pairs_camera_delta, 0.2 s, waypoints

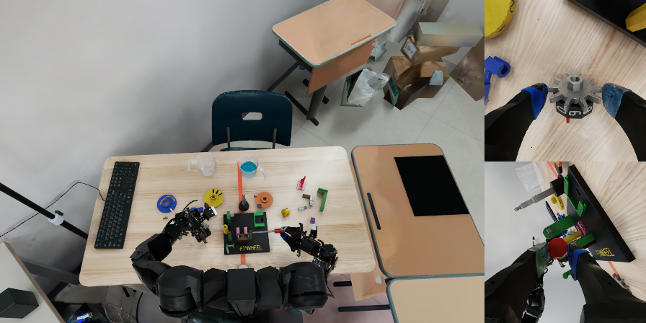R 159 278 1168, -75 -30 59, 5 86 50, 18. L -156 278 1240, 31 30 90, 52 74 -43, 56. Camera 1242, -2 -50 -87

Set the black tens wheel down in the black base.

R: position x=+0 y=-1 z=+0 rotation rx=+0.2 ry=-0.2 rz=-0.2 grip=-14 | L: position x=+0 y=+0 z=+1 rotation rx=+0.4 ry=-0.1 rz=-0.4 grip=-11
